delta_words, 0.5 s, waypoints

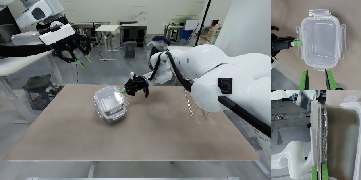R -71 429 548, -86 16 -48, 14 99 7, 4. L -200 194 443, 35 93 12, -79 36 -49, 27. Camera 566, 2 60 80, 100 -3 0

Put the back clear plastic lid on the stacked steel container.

R right 3 down 17 away 1 tipaway 0 close 4 L right 0 close 1
